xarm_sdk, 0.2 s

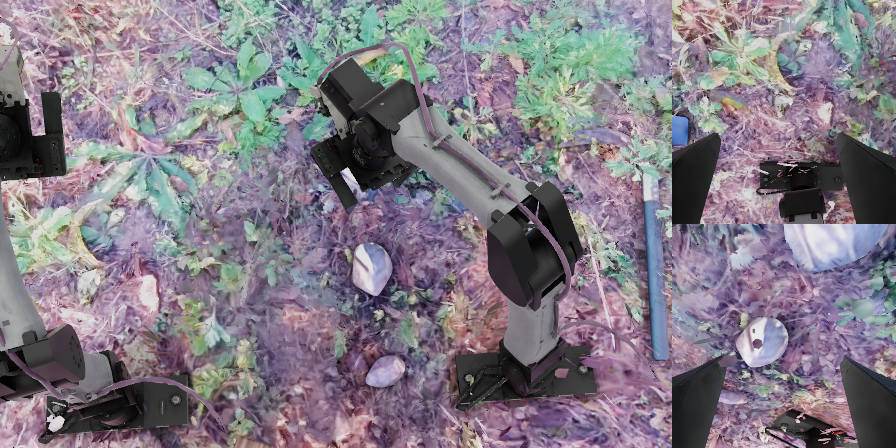R 276 -91 294, 8 16 -98, 47 -88 -11, 87. L 271 360 488, 44 2 -90, 2 -100 -1, 87. Camera -184 -3 1472, 33 -3 -94, -8 -100 0
right.set_servo_cartesian([276.0, -91.3, 294.4, -173.8, -8.6, 27.2])
right.set_gripper_position(846)
left.set_servo_cartesian([271.1, 359.6, 488.5, -179.1, -26.1, 0.6])
left.set_gripper_position(850)

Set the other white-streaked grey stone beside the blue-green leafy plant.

right.set_servo_cartesian([197.9, -94.9, 295.8, -176.3, -12.3, 4.3])
right.set_gripper_position(850)
left.set_servo_cartesian([271.2, 359.6, 488.6, -179.1, -26.1, 0.5])
